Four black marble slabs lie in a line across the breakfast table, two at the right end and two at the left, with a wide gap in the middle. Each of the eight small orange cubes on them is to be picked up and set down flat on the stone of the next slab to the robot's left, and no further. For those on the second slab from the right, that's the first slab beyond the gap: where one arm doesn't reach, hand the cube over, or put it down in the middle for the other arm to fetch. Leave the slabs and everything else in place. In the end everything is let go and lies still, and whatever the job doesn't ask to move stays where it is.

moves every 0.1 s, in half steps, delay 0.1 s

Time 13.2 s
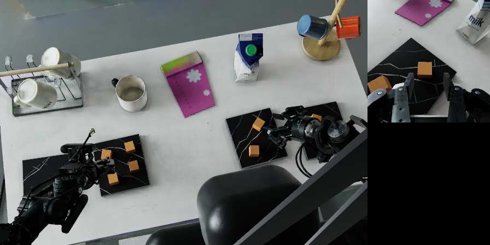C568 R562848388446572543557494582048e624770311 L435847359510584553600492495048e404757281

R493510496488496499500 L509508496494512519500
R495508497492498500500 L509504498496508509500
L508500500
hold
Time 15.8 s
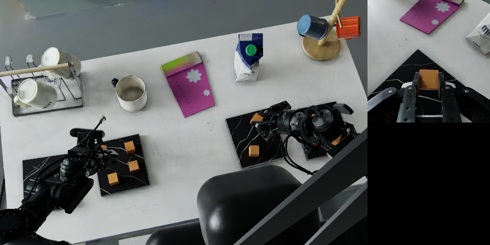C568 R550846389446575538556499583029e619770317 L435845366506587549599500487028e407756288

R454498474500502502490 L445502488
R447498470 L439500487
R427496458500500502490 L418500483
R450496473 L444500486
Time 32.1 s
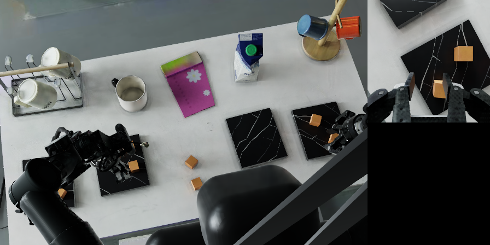C568 R607849374471595514530495595047e625739325 L455849354526596512540500408046e422740310

R527502508500510500500 L507500504500510498500e518494512
R529502506500510498500 L507500506502510500500
R523502505500508498500 L505500503502506500500
R517500506500506500500 L506500501500506500500
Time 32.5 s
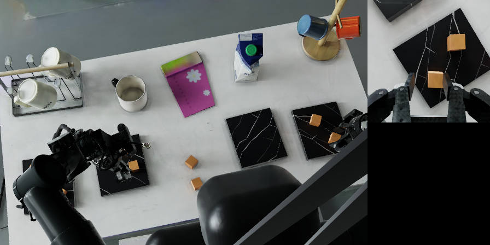C568 R612850376473595516535495593047e625740325 L457849355528596511535501406046e425740312

R516502503500506500500e492498507 L503500503
R514502503500506500500e492496507 L505502503502506500500
R516502503500506498500 L506502501502508500500
R513500505500506498500 L506500501500506500500
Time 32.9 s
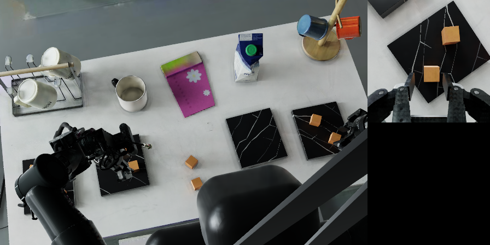C568 R615850377474595517539494592047e624740326 L458849355528595510531501405046e425740313

R512502502 L504500501
R508500500 Le512494509
R500502498 Le511494506
hold
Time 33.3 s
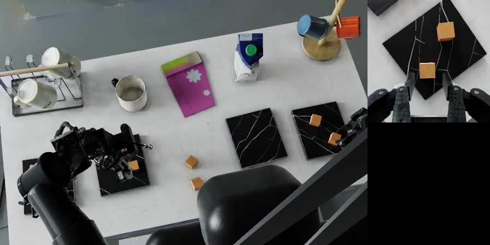C568 R617850377475595518541494591047e624740326 L458849355529595509530500405046e427740313

hold
hold
hold
hold
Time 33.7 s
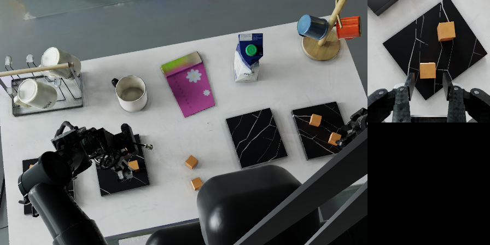C568 R617850377475595518541494591047e624741326 L458849355529595510529501404046e427740314

R493522503 L505522503
R488542508 L513542507
R489542506 L516542501
R491532504 L515532499
R495520503500500500468 L511520498500502498467
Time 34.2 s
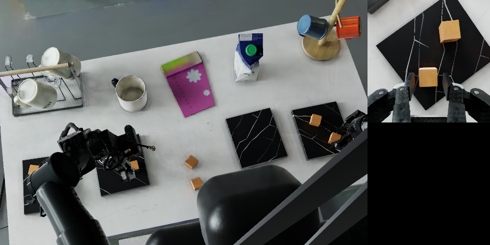C568 R615857378475595518541494591047e621746327 L460855357528596510530501404046e430745315

R496510501500500500468 L509512498500502498467
R500504500500500500479 L504506499500500500479
R500502500500500500487 L500504498500500500486
R500486500500500500487 L501488496500500500486
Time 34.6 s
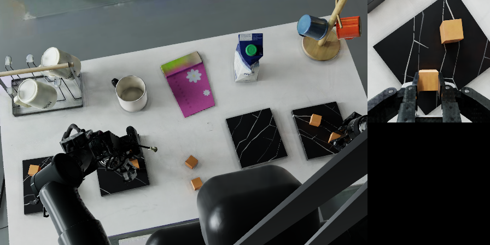C568 R615859378475595517541494591029e621748328 L461857357529595510529501404029e431746315

R500470500500500500487 L501472496500500500486
R495446505 L492446500e492446500
R488430508 L483430503e489434496
R490454508 L485452505
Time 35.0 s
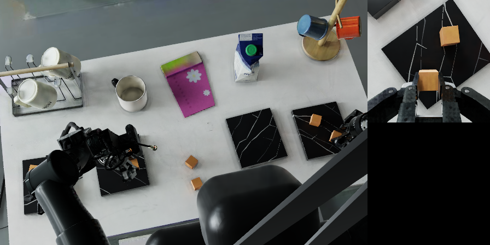C568 R613851378475595517541495591029e622742327 L461850356529595510529501404029e430741315

R499484504 L493482503
L499500496
hold
hold
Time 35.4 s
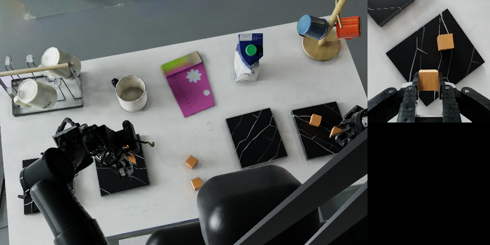C568 R613847379474595517541494591029e623738326 L460846357528595510529502404029e428736315

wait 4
R470498508 L471500500498490500490
R441498516 L443498500498480500490
R448498514 L451500502500484502490
R448498514 L453500500502484500490
R439498516 L445498501502480500490
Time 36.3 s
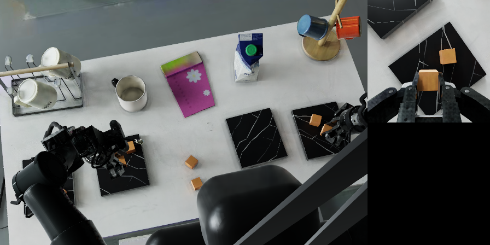C568 R605847381475595517542494591029e621737328 L451846356527595512539501408029e425736312

R421496518 L431500500500474500490
R446498513 L453500500500482500490
R446498513 L451500500500484500490
R437498517 L443498500500478500490
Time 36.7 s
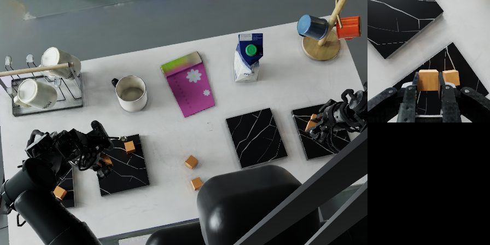C568 R594847384475595517542494591029e618737331 L440846356525595516551501414029e420736309

R421496518 L428498501502474500490
R447498511 L451500500500484500490
R447500511 L449500499500482500490
R439500516 L438500501500476500490
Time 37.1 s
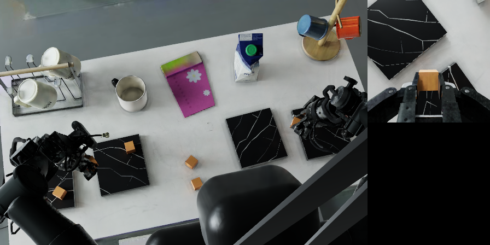C568 R582847387475595517541494591029e613738335 L429845356523595520563501423029e416737305

R428498520 L424500500500474502490
R435502519 L426502501502472500490
R437508517 L426506501502470500490
R450508514 L437508499500476500490
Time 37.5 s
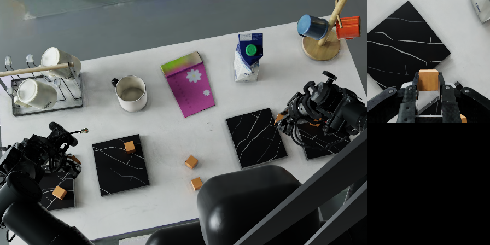C568 R569847390475595517541494591029e606740338 L415846356519595524577501436029e413739302

R459516510 L449516499500474500490
R468524507 L457522499500472500490
R472524506 L465522499500476502490
R483522505 L481524502500478500490
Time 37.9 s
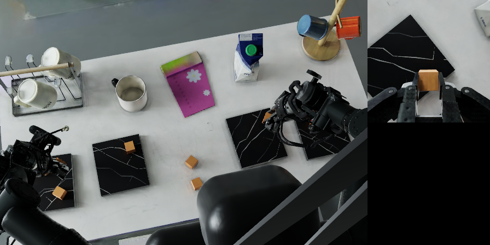C568 R562851392475595518541494591029e600744340 L404849356514595527588501452029e412743300

R490522500 L495524503500480500490
R494520499 L498522500500484500490
R494516499 L502518500500488498490
R496516499 L502518500500492500490
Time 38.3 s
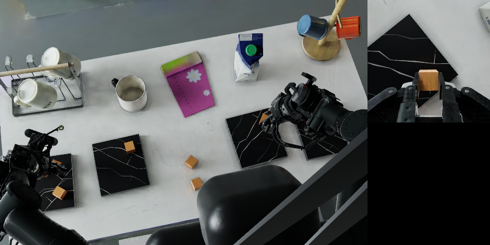C568 R560854393475595518541494591029e597748341 L402853356510595529594501465029e412747300

R496516499 L502516502500496500490
R496516499 L503516503500496500490
R497512497 L503512503
R498508498500502500520 L506508501500500500519
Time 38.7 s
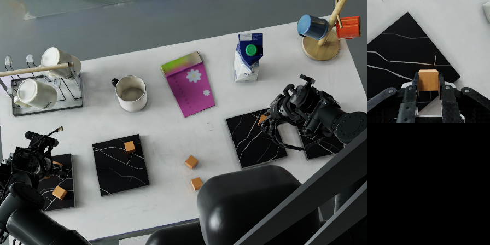C568 R560857393475595518541494591029e596750340 L402856356508595529595501469029e413749300

R498506500500502500520 L503504503500500500519
R496504499500500502514 L501502504500500500514
L503500505
L503500503
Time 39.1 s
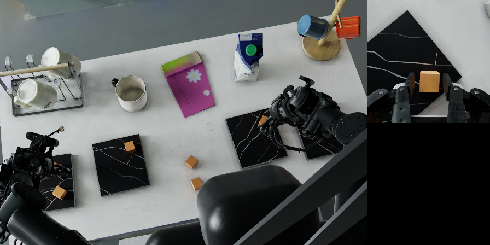C568 R560858393475595518542494591047e595751340 L401857356508596528595501469046e413750300

L503500503
L503500503
hold
hold
hold
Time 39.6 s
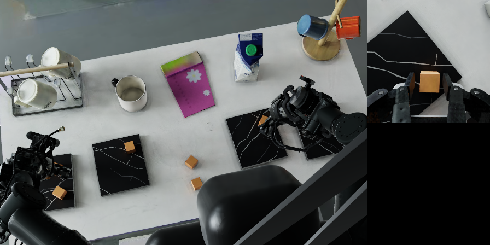C568 R560858393475595518542494591047e596750340 L402857356508596528595501469046e413749300

hold
R502476500 L500478500
R502452498 L502454500
R536442505503498497500 L526440512500488500500
R568444506503496495500 L553440519498476500500
R581468505503498495500 L575460524498480498500
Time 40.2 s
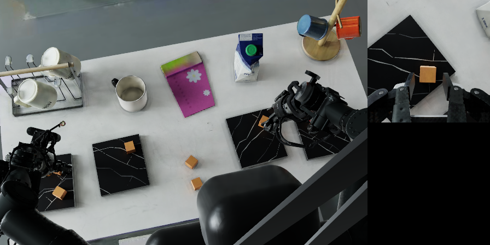C568 R564850393475595518540493591047e600744340 L406849357506596528597501475046e411742300

R573490503503498497500 L571482523498484500500
R568502498501496496500 L572496519496486499500
R549504500 L552500515498494498500
R542504503501500496500 L550502515498492500500
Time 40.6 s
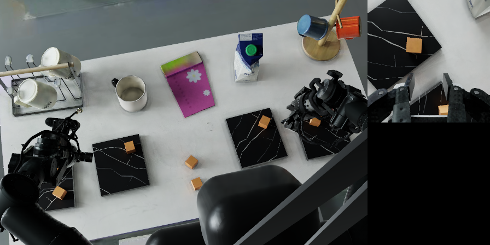C568 R577847393477596519538491592047e607741338 L420845362503596527599500488046e413738302

R545504501 L558504516498484502500
R555506501501498494500 L580504519498486498500
R539504500 L552502513498494498500
R533504501501498496500 L550502515498492500500
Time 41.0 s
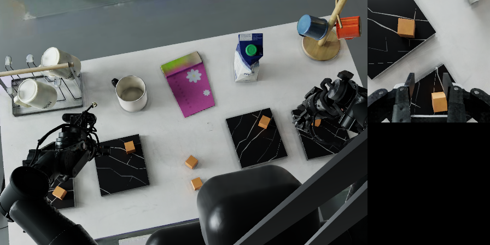C568 R586848393479596519536489593047e609741337 L431846365501597526600500497046e418740306

R538504502 L557504518498484502500
R545504501501498496500 L569504521498486500500
R543504501503498495500 L561502519496484499500
R537504500503498495500 L552502517498482500500
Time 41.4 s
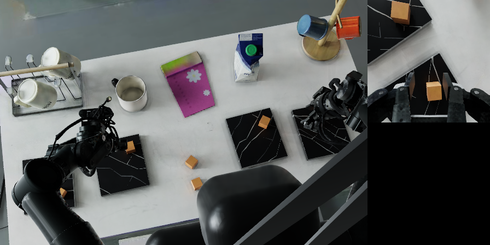C568 R593849394481596520534488593047e610742336 L442847368498597523600501509046e423742311

R533504501501498496500 L546502516500486500500
R518502500 L527502508498494500500
R516502499501498496500 L521502507498492500500
R516502499 L519502508498486500500
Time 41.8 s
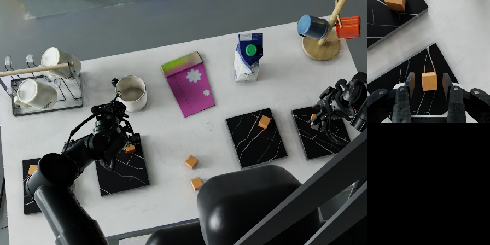C568 R598849394483596520532486594047e611742336 L449847371496598522598501518046e429744315

R518502500501498496500 L523502507498488500500e531492517
R518502500 L517502506498490500500e531486517
R512502501500498498500 L510498508
R514502501e493494505 L509498508502494502500
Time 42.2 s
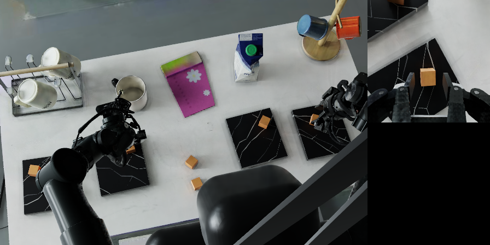C568 R600850394484597520531485594047e611743336 L453847371495598519597500526046e434744317

R515502499502498498500e493492505 L509500504500490502500
R516500501503498495500 L515500505498490500500e528492512
R510500500 L513500507500492500500e530488512
R506498501 L502498509
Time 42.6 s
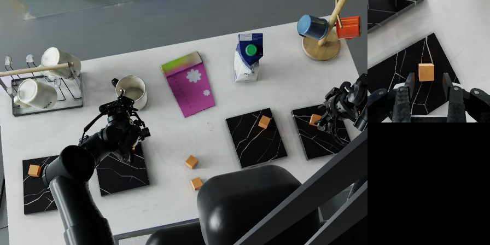C568 R603850394485597521529484594047e610742336 L455848372493598518595501532046e438743319

R504498501
R504498501
R504500501
R504500501
hold
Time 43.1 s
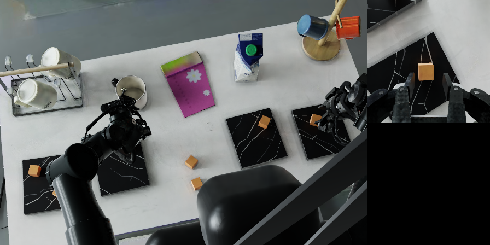C568 R603850394485597521529484594047e610742336 L456847372492598519595501532046e440743320

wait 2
R498520500 L500526500
R494542501 L500552498
R488544499 L502556492
R488532499 L504542493
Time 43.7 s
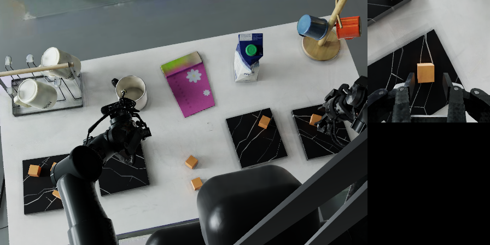C568 R603855394486597521529483594047e608746336 L455853373492598520594501533046e441747320

R492518500500498502468 L503524495498502500468
R494512501500498502468 L501516494498502500468
R496506501500500500479 L498508498498500500479
R495504497500500500487 L499506494498500500487
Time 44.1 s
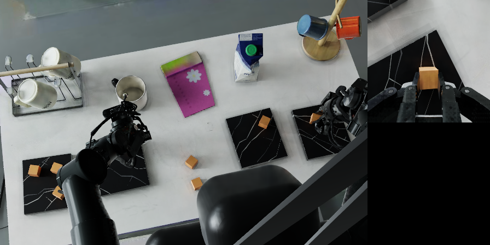C568 R602858395485597521529483594029e607750336 L456857373493598519595501532028e443751319

R495488497500500500487 L501490494498500500487
R495472495498500500487 L502474492498500500487
R492446498 L493446494
R486432497 L484430497e479426502
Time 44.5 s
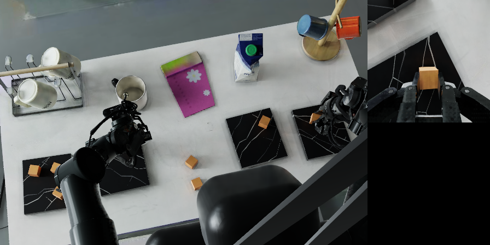C568 R602854394486597521529484594029e608746337 L456854372493598518595501532028e442748320

R490454500 L485452501e489448502
R496484501 L491480504
hold
hold
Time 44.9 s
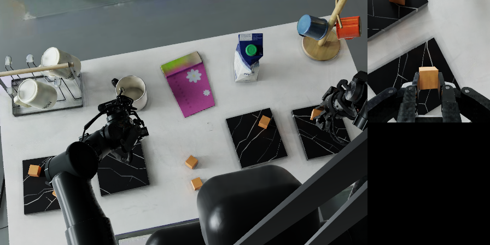C568 R600847394486597521529484594029e610738336 L454846372493598519595501532028e439740320

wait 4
R476500487 L473500484
R454498474 L447500470
R463498480 L457500479
R463498482 L459498479
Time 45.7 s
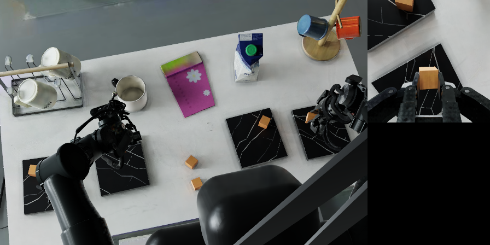C568 R595847391486597521529484594029e611736336 L448846368493598518595501532028e435738318

R454498478 L449498473
R437498468 L430500465e465476480
R461496482 L457498479e484482490
R465498482 L459496479
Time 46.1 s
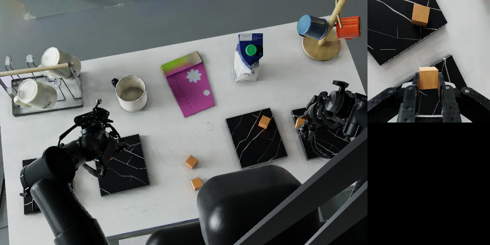C568 R587847386486597521529484594029e610733336 L438846363493598518595501532028e429735315

R457498479 L450498473
R445498472 L432500463
R463498484 L459500479
R470500486 L458500477
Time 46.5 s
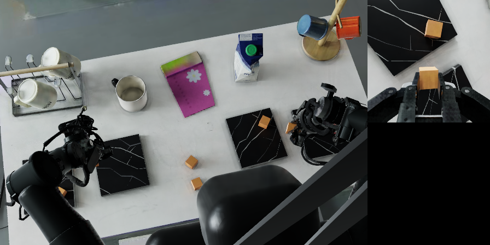C568 R579847382486597521529484594029e609732336 L428846358493598518595501532028e423732311

R466502485 L449500471
R457504479 L431500461
R472502486 L460500475
R478504489 L458500475
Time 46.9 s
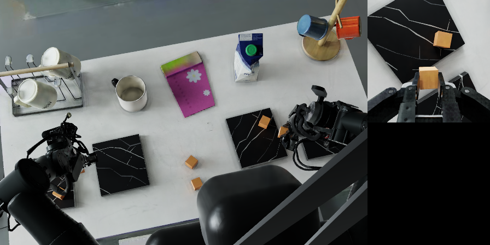C568 R573847379486597521529484594029e608732337 L418846352493598519595501532028e418731306

R474508488 L449500469
R469510483 L431502459
R480508488 L460502475
R486510491 L458502477
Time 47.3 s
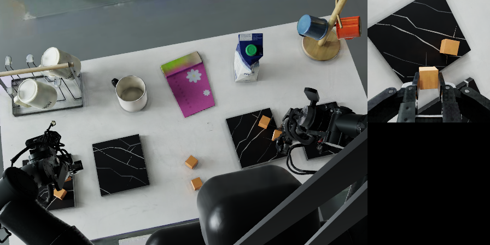C568 R569848377486597521529483594029e606733338 L409846347493598519595501532028e414730302

R486514491 L449500471
R482518488 L429502460
R488512491 L456502476
R491514494 L458508477e482510478
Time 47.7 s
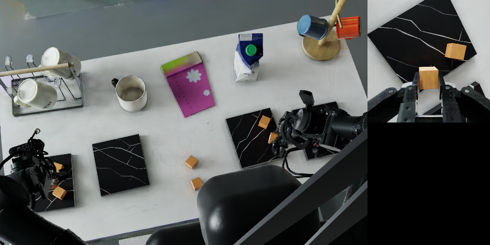C568 R566851375486597521529483594029e605735339 L399846341493598519595501532028e410730297

R492516498 L455514472e482516478
R493516496 L446516466
R494510499 L468510479
R496510499 L480518488
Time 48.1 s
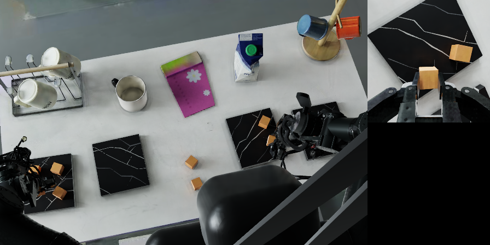C568 R566853375486597521529484594029e604737339 L390848337493598519595501532028e407733294

R496512501 L486526491
R498512502 L490528492
R498510502 L493524494
R498506500 L496516499
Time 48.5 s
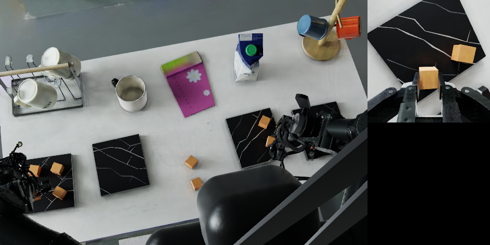C568 R565855375486597521529484594029e603738339 L387852334493598518595501533028e407736294

R496506499 L500514500
R496508499 L503514503
R498508502 L503516503
R498508502 L503516503
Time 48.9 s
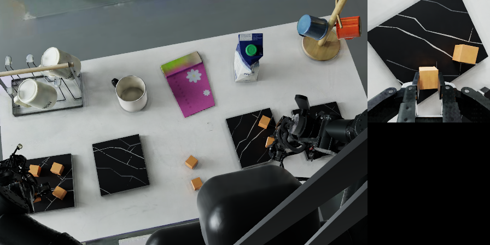C568 R565857375486597521529484594029e603739340 L386855334493598518595501532028e408739295

R498506500 L503512503
R496506499500498502520 L503508503500500500520
R498506500500498502520 L503506503500500500520
R500504500500500500514 L503504503500500500515
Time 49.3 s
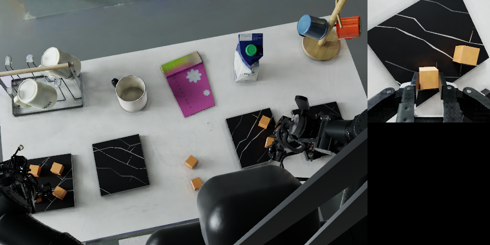C568 R565858375485597521528484594039e603740340 L386857334492598518595501533037e408741296

R498504498e491496504 L503502503
L503502505
L503502505
L503502503
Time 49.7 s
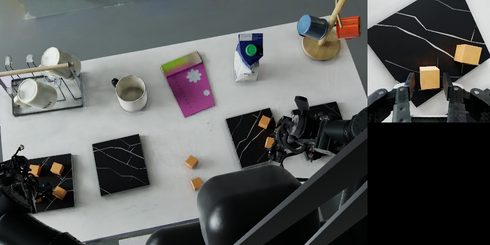C568 R565858375486597521528484594047e602740340 L387857334492598518595502533046e408741296

hold
hold
R498492500 L502476500
R500484500 L502452500
R502478500 L521446507504510499500
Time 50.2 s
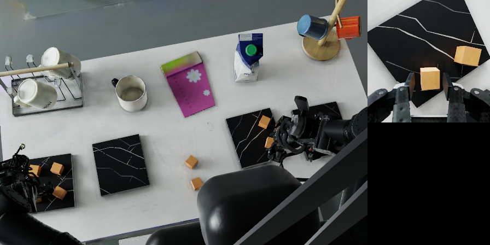C568 R565857374485597521528484595047e602739340 L388855334493598518595501532046e408739295

R502478500 L545452511508520500500
R502480500 L547462510509518498500
R502480500500504502500 L553478511507516497500
R500478498498508502500 L561492511506518499500
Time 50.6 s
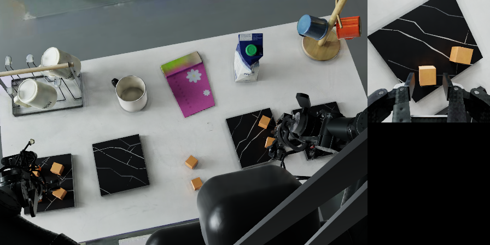C568 R565853375485597521529484594047e603736340 L396846336496597523598499521046e407730293

R500476500498510502500 L571498511506520499500
R500484502500506502500 L551498509502514498500
R502484500500506502500 L551500509502514498500
R502480500498510502500 L563502513506518499500
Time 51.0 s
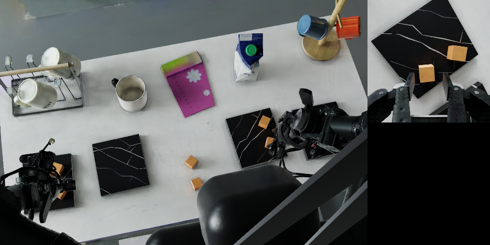C568 R565849375485597521534485593047e605733339 L408846338499596527600498509046e408728294

R500476502500512502500 L577504512507520497500
R500484502500508502500 L552504507502514498500
R500484498498508502500e494478501 L551504509502514498500
R502480498498510502500e494474501 L563504513506518499500e508510512
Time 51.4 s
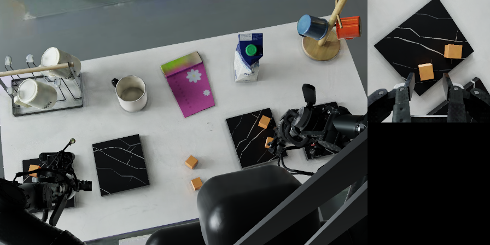C568 R565846375485597521541487590047e606731338 L420847341503595530600497498046e410729297

R500476502500510502500 L577506512507520497500e509514516
R502484500500508502500 L550506504502514498500
R502486500500508502500 L550504504502514498500
R502482498498510502500 L563504511506518499500
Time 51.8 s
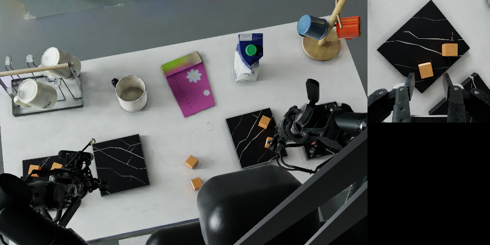C568 R565842375485597521547488588047e606727338 L432847343508594533599497486046e412731300

R500478500498510502500e494476499 L577506512506520499500
R500484502500508502500e490478500 L552506505502514498500
R502488502500506502500 L554504505502514498500
R500488498498510502500 L563506509504518499500
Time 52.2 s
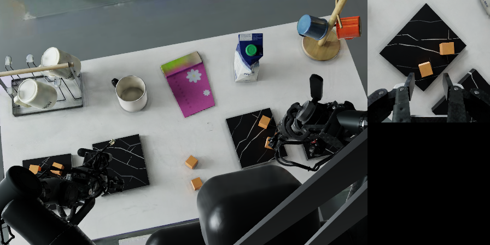C568 R565839375485597521553490584047e606724337 L443848345512593536597497475046e415733304

R502486498498512502500 L578506510507522497500
R500490500500506502500 L550506504504514499500
R500490500500508502500e490482500 L552504505502514498500
R500488498498510502500e488480499 L563504511504516499500
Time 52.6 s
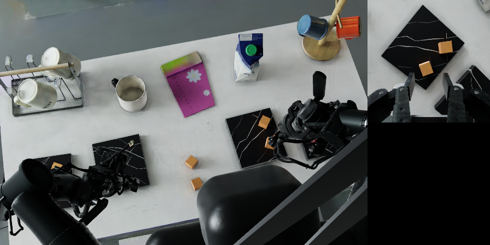C568 R565836375485597521559492581047e606723336 L456849347517591537593497464046e420735309

R502488500500510502500 L575504514506518499500
R502494500500508502500 L552504507504512501500
R500494498498508502500 L552506507502512500500
R500492500498510502500e492486500 L561506513504514499500e525522516
